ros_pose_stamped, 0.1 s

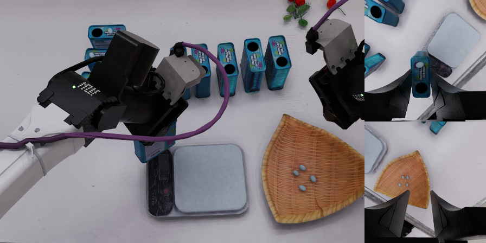R 316 -213 192, 36 31 -88, 68 -73 2, 43. L 290 94 161, 32 -44 -84, -79 -62 2, 35. Camera 1 13 855, 39 5 -92, 4 -100 -4
right_pose: {position: {x: 0.3157, y: -0.2130, z: 0.1920}, orientation: {x: -0.901, y: -0.358, z: -0.231, w: 0.079}}
right_gripper: {position: 0.0427}
left_pose: {position: {x: 0.2899, y: 0.0941, z: 0.1610}, orientation: {x: 0.863, y: -0.417, z: 0.251, w: 0.134}}
left_gripper: {position: 0.0353}

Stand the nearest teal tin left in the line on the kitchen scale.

right_pose: {position: {x: 0.2977, y: -0.2192, z: 0.1949}, orientation: {x: -0.890, y: -0.395, z: -0.204, w: 0.100}}
right_gripper: {position: 0.0429}
left_pose: {position: {x: 0.2807, y: 0.0630, z: 0.1810}, orientation: {x: 0.917, y: -0.240, z: 0.308, w: 0.075}}
left_gripper: {position: 0.0244}
